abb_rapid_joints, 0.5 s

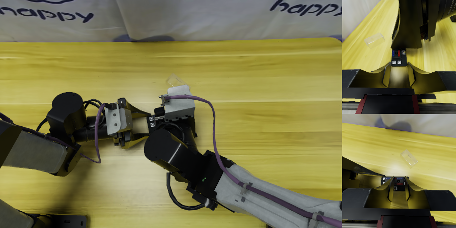R joints 62 108 48 22 41 28, 286 20 44, 86 22 -46, 24 -97 -2, 31. L joints -19 113 20 67 57 22, 258 81 18, 20 -95 -24, -98 -21 0, 50. Camera 143 11 629, 23 2 -97, 3 -100 -1
T_ROB_R: MoveAbsJ [62.1,107.9,47.9,22.2,41.1,28.4], vmax, fine, tool0;
T_ROB_R: g_MoveTo 31.0;
T_ROB_L: MoveAbsJ [-18.8,113.3,20.2,67.4,56.5,21.9], vmax, fine, tool0;
T_ROB_L: g_MoveTo 49.9;

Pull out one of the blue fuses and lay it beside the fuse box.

T_ROB_R: MoveAbsJ [62.2,108.5,48.1,21.5,41.0,28.4], vmax, fine, tool0;
T_ROB_R: g_MoveTo 27.8;
T_ROB_L: MoveAbsJ [-19.2,113.2,19.6,68.0,54.8,21.6], vmax, fine, tool0;
T_ROB_L: g_MoveTo 34.8;
